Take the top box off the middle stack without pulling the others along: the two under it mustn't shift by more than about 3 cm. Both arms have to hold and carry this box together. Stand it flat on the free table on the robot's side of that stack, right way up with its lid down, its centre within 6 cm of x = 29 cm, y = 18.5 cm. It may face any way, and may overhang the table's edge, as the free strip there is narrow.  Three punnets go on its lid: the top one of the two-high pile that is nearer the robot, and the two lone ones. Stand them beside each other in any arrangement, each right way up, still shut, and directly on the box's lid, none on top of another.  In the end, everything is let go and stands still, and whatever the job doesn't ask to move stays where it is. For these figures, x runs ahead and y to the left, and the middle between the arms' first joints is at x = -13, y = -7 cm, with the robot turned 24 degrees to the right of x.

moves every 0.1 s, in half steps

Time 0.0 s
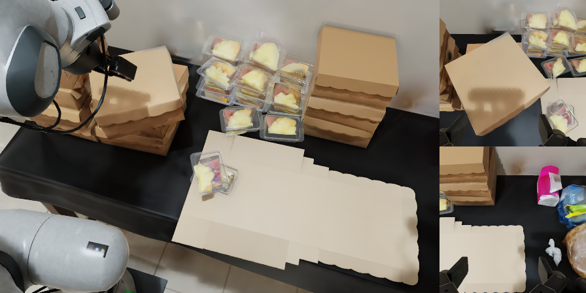C557 R618641332512588545596501472089e564591190 L445638385516586548595499470089e419592235

R490502509500496500460 L499500502498502500460
R477502516502490500460 L495502503498504500460
R446508540502476500460 L488502509495512503460
R415510562503462497460 L481504513493520506460
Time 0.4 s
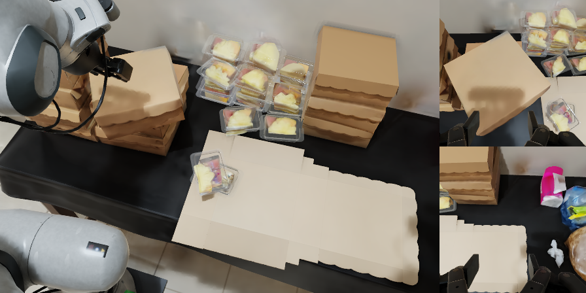C557 R614642334510588546597501476062e567590191 L445639385516587547595499468060e419591236

R378516590508446498460 L472502521489530507460
R354520608508434498460 L466502527484536510460
R342524620508428498460 L461502532480544511460
R337524623507424496463 L458504537477550514465
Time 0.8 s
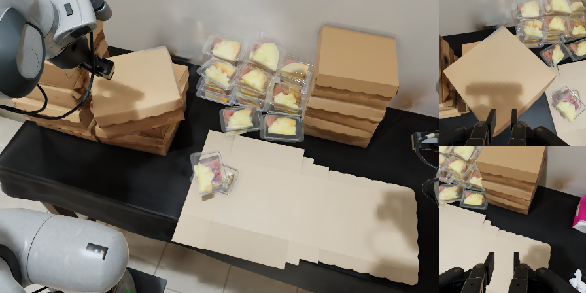C557 R593644347497586550600499507024e581584196 L439640388520590540588502453019e416586242

R340524626507424496472 L454506540475554515476
R343520630506424499482 L453508543475554516486
R345520633506424499491 L449510546475554516500
R346520637505426497500 L448512546475556516500
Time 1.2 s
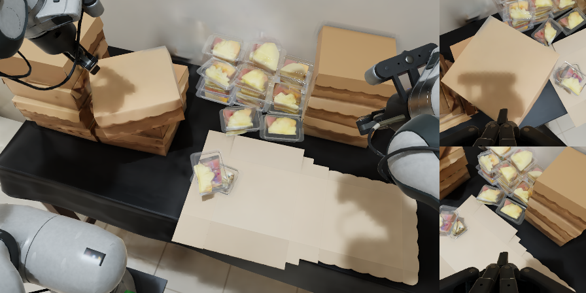C557 R572648361481585549592497540000e593574211 L433643392522594527575502434000e412578254

R347522639507426496500 L444516547475556516500
R345524641507426494500 L442518549475556516500
R346528643509426494500 L438524550475554516500
R348528645511426493500 L438530550475552516500
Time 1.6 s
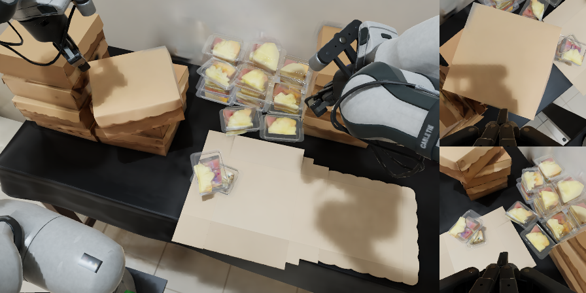C557 R545652379462584539567496574000e595566242 L425647398520598510553498415000e411570271

R349530647511428493500 L440534548477546516500
R349532647510428491500 L443536545479542515500
R346534643510426491500 L451534537483534513500
R343536646512424491500 L458530531486528512500
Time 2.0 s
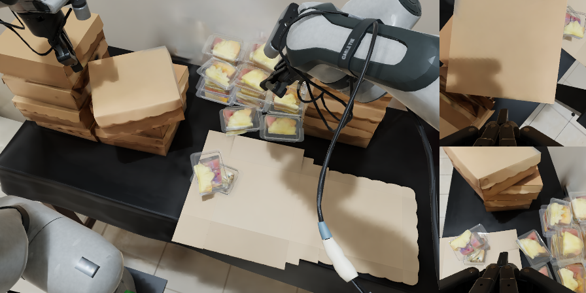C557 R522657395451583526536492593000e578566267 L417654404515599499536494407000e414566286

R343540646512424491500 L467524525490522509500
R343544646512424491500 L471518517491516506500
R355544637511430493500 L479510514495512503500
R365542628509436496500 L484504510497510503500
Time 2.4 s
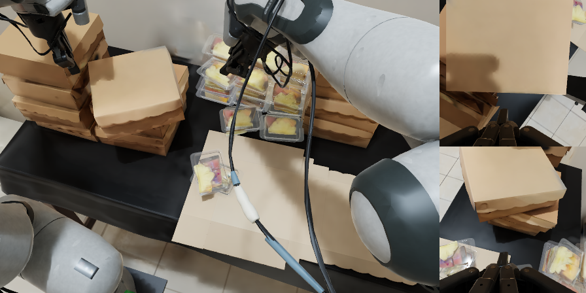C557 R500662411448584512501487599000e556577288 L414658406511599495530491405000e416565293

R389536610508446498500 L489496507498506500500
R408526593506454499500 L495492505
R433514572504466501500 L497490505
R450504556503474503500 L497490505
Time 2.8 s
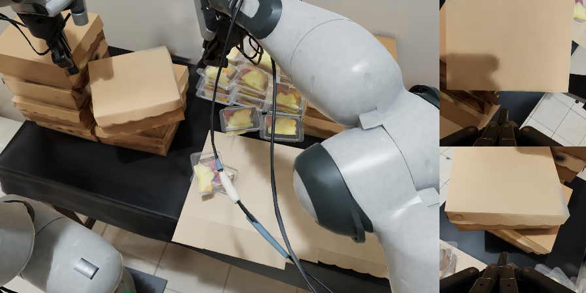C557 R488668421448586503482485597000e549592303 L413659407511599494530491405000e417565293

R470496536503484503500 L499492504
R482490525503490503500 L499492502
R489488515501492506500 L500496500
R491486506501494506500
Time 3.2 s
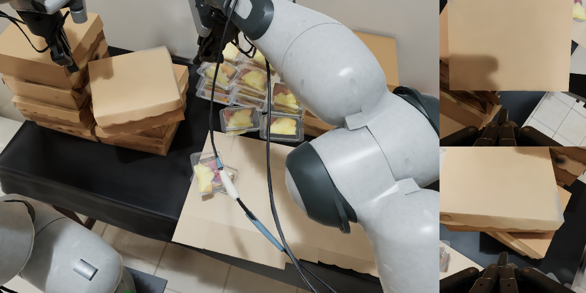C557 R485669426449586502477484596000e548598308 L413658407511599494528491405000e416565294

R493488504500494506500
R494490501500496506500
R497492503
R499496502
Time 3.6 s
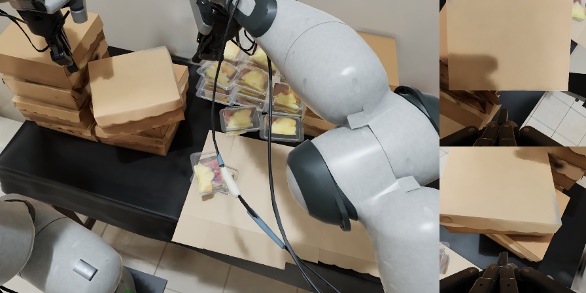C557 R484667426447585501476484596000e548599309 L413658407511599494528491405000e417565294

hold
hold
hold
hold
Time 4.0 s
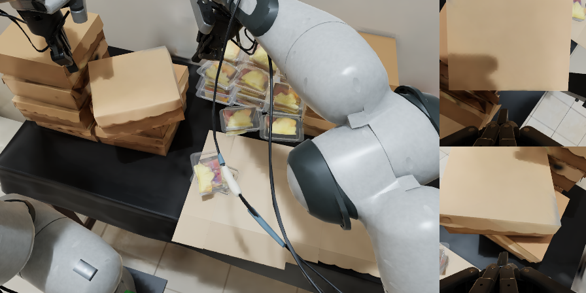C557 R484667426446584500475484595000e548599309 L413658407511599494528491405000e417565294

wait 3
R498506499 L500514498
R493512498 L501528496
R482528494 L500556492
R473540492 L504582491
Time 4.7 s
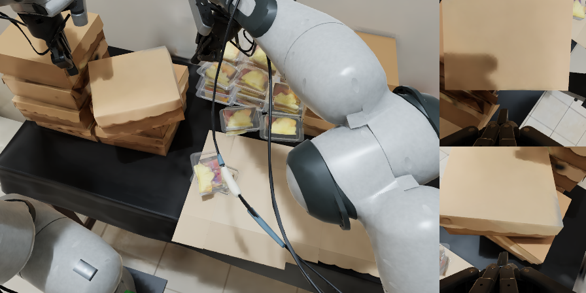C557 R483669425446584499475485595000e548600310 L413661406511599492528490405000e417565295

R467550492 L504596493
R464556495 L506602492
R464548495 L507584494
R464538495 L507564496
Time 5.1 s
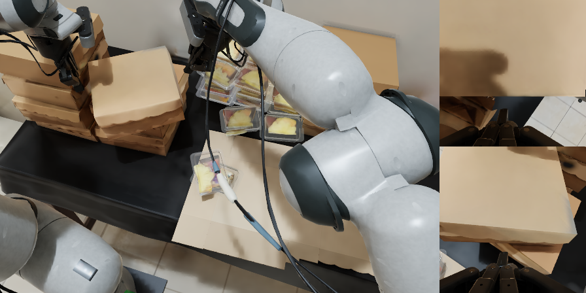C557 R478676424446584498474486595000e546602310 L412673405510599491528489405000e418565298

R468524494 L515538502
R470512495 L522522507
R472506497 L532512511
R472504497 L538510513
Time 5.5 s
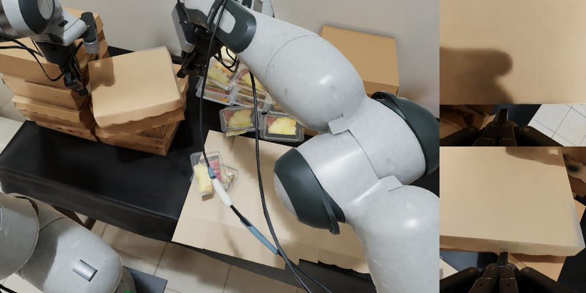C557 R473678422446584498473485595000e544603310 L414676405510599492528489404000e419565299

R477504498 L540510511
R479504499503506497500 L538510511
R486504501503506497500 L527508510
R488504503501506498500 L523508509
